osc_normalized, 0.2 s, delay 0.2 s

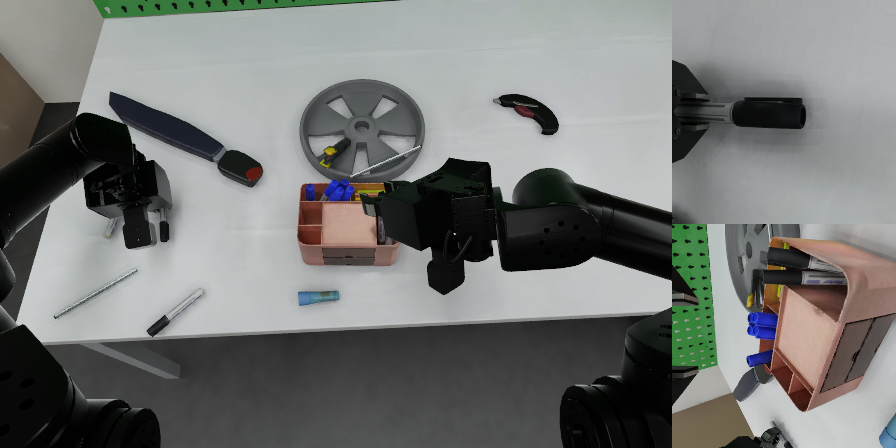R 376 -53 222, 61 52 -60, -51 84 21, 45. L 492 400 23, 25 5 -97, -19 98 1, 14. Camera -1 -1 857, 46 2 -89, -3 -100 -4

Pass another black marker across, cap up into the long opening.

[0.000, 0.000, 0.000, 0.000, 0.000, 0.000, 0.15, -0.030, -0.186, 0.161, -0.092, 0.140, 0.119, 1.00]
